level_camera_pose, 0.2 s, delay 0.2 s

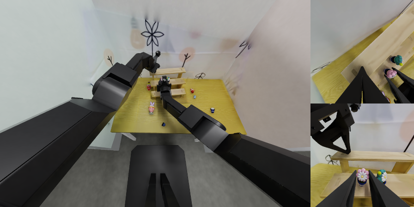R 54 492 495, -9 6 99, 99 -5 9, 28. L -2 464 561, 31 86 41, 79 1 -61, 0. Base. Camera 642, 0 87 50, 100 0 0
R514623374491506599599495509028 L499616390531586541579501439000 B500500500

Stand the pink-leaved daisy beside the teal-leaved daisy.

R513625374491506599599495509000 L498620388530587539580500439000
